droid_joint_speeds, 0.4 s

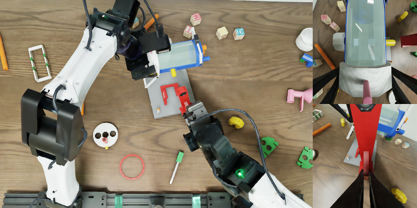R joints 44 51 21 -8 20 2, 245 -96 132, 77 26 -58, 44 -88 19, 10. L joints -20 117 103 -58 26 54, 410 27 155, 11 -50 -86, -97 -22 1, 94. Camera 40 33 856, 32 -3 -95, 0 -100 4

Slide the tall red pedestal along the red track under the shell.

[0.32, 0.54, -0.29, 0.89, 0.25, 0.37, 1.00, 0.00, 0.00, 0.00, 0.00, 0.00, 0.00, 0.47]
